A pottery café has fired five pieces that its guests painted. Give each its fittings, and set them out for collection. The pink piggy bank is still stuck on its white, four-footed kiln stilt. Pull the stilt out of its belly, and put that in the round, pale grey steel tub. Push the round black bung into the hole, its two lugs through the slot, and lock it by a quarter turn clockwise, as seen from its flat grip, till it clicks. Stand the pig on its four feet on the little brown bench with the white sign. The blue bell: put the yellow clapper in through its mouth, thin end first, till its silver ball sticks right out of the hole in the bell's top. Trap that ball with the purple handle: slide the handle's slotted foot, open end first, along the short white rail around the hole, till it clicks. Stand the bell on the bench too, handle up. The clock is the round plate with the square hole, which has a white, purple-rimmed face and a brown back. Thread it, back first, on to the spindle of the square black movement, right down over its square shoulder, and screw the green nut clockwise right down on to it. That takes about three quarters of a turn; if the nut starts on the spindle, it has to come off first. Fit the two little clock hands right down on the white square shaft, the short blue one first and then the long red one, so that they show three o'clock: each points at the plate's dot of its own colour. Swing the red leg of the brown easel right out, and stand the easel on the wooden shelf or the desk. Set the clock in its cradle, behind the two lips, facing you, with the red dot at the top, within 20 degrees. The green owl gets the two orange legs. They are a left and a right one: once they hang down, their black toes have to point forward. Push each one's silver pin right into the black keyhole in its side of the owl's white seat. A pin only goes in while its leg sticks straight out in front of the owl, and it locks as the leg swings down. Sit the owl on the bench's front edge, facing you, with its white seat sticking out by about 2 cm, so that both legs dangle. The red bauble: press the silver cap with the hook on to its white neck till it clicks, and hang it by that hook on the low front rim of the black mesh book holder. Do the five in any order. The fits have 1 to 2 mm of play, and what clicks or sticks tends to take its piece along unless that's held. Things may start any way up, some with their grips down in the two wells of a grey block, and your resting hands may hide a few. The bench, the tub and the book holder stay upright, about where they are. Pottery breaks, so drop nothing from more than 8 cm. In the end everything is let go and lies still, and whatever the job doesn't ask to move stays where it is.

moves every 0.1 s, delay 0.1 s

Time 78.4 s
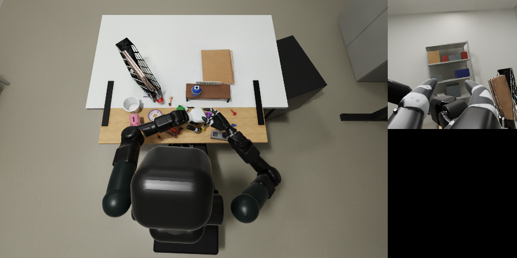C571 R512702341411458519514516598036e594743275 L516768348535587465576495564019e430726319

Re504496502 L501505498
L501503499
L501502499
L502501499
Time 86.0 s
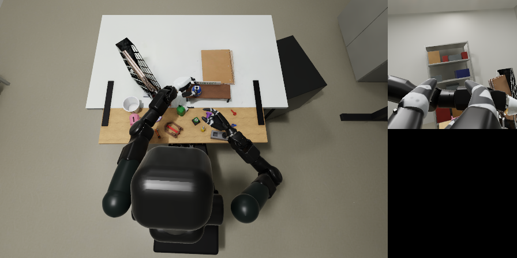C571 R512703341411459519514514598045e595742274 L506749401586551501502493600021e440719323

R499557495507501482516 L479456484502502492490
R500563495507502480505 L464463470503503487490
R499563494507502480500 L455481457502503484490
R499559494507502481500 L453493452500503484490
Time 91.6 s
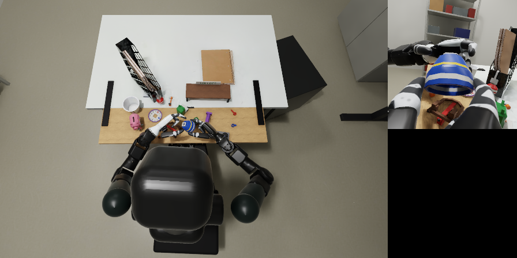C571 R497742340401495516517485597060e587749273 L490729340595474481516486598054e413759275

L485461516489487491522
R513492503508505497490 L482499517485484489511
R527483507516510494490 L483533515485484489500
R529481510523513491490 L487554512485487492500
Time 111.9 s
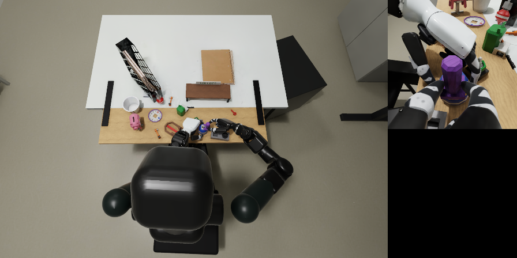C571 R523762347414551500501502600020e602730282 L515776348569572504504490599061e455760274

R492500500 L503501499
R485501500 L506500500
R480503500 L507500500
R478504498 L508501500
R485503498 L507501499
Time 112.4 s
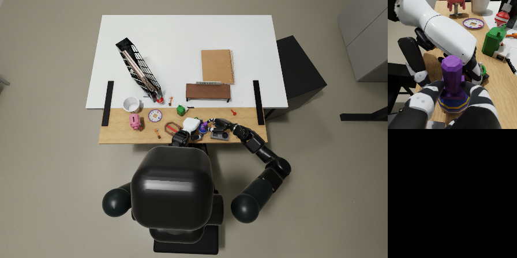C571 R518762347413550501502501600020e600731283 L515776348569573504504491599061e456760275

R493502498 L505501498
R494502497 L506501498
R493502497 L506501498
R493502497 L506501498
R494502497 L506501498
R494502497 L506501498
R494502497 L506501498
R494502497 L506501498500501500540
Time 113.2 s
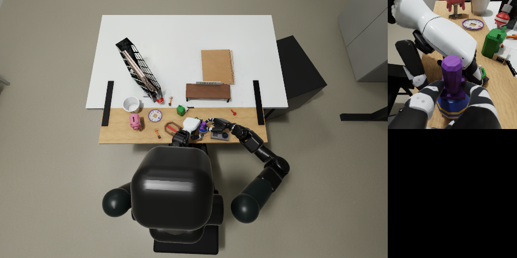C571 R517762348414550501502501600021e599731284 L515776349569573504504491600061e456760275

R494502497 L506501498500501500540
R494503497 L506501497500501500526
R497503498 L504496499501501499506
R497502498 L504496499
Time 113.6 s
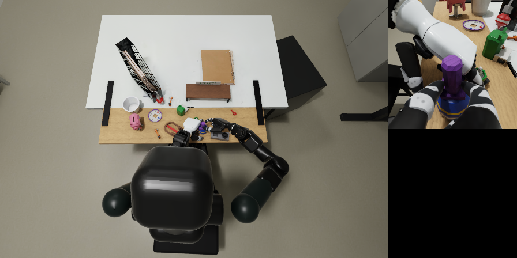C571 R516762348413550501502501600021e599732284 L516778348568574503504492600089e456760275

R497502498 L504496499
R497502498 L504497500
R497502497 L503497500
R497501497 L503497499
R497502498 L503497499
R498502498 L503498499
R497502498 L498484497
R497502498 L493470495501500499500
R497502498 L493474498
R499501498 L490478501503499500500
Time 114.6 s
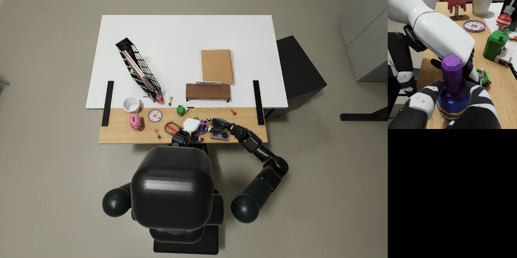C571 R515762347413549500501501600021e599732285 L516771345569573501506492599089e456760275

L486478499
R505487498499500500490 L488479501
R510473497497501500490 L489485504502498501500e501499502
R511467498e518475504 L490491505501497501500e502499501
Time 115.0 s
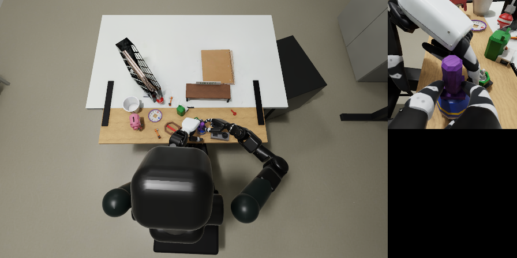C571 R515760345413550498501506600021e600730285 L514765343568573501508492599089e456759275

R521467498498501501490e523470500 L492494505501497500500
R529468496495502501490 L494497504
R534471494493502501490 L494498505
R526479496496502500490 L494499505
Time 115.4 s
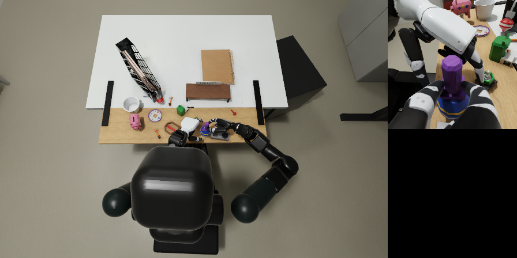C571 R523750341412547494502515599021e607721283 L513764343568573501507491599089e457759275

R527480497496503500490e521469493 L494499505
R530476495494502501490e523463492 L494499505
R536471498495503499490 L495499504
R528475503498503499490 L497499502
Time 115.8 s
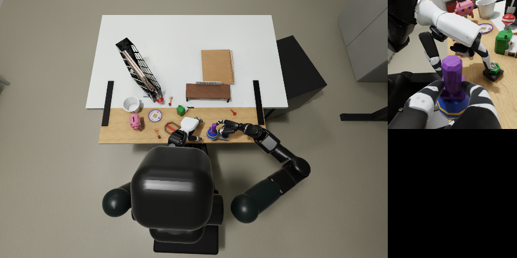C571 R531745338411546492504524597021e614713280 L513763343568573502507491599089e457759276

R526478503497504499490 L498499501
R529475503495505500490e514465492
R534472505495505500490e515459492
R530473509499504498490
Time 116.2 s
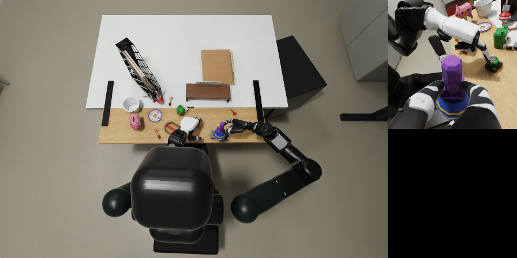C571 R540739336411545490507534594021e619703277 L512763344568573503506491599089e457759276

R528471516500506498490
R527473517497507499490
R529472519497507499490
R521476516500505499490e503472501
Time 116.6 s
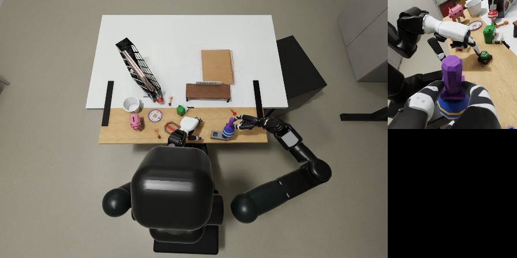C571 R552731341412547494516540590021e621693276 L512763344568573503506491599089e457759276

R515480524502506499490e499476508
R513477536504507498490
R510476542505508499490
R503484527503504500490
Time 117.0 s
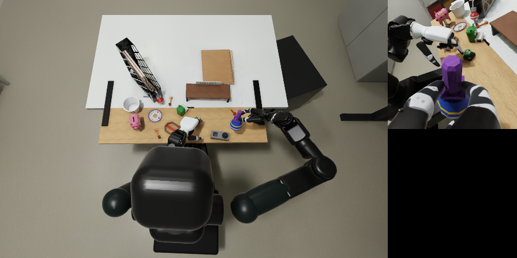C571 R560728349414551502526539588021e621687278 L512763344568573503506491599089e457759276

R497491526504503500490e491490517
R495495533505505499490e488491521
R493490542507506500490
R491485532507503501490
